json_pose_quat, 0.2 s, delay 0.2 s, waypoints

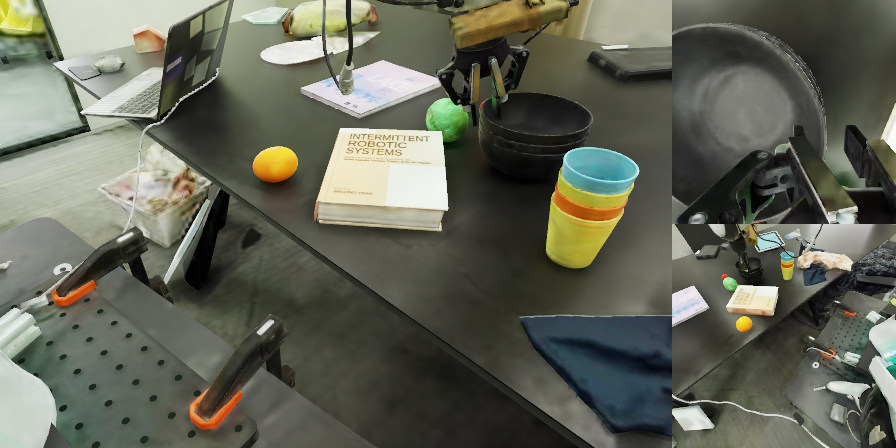R 737 -37 101, 15 -16 -98, -69 69 -22, 35. Camera 54 -310 410, 61 53 -60, 64 -77 -3
{"arm": {"position": [0.737, -0.037, 0.101], "rotation": [0.039, -0.380, 0.919, -0.104], "gripper": 0.035}}

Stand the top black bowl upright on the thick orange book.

{"arm": {"position": [0.739, -0.036, 0.099], "rotation": [0.041, -0.377, 0.920, -0.102]}}
